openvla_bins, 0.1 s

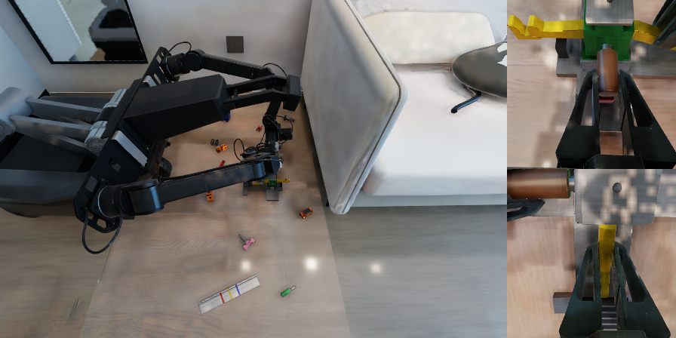R 38 54 1139, 25 61 76, 1 78 -63, 10. L 85 10 1165, 1 99 -12, -100 1 0, 15. Camera 980, 1 -61 -79

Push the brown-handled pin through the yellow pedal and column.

129 129 127 125 129 129 0 129 128 130 128 128 128 0
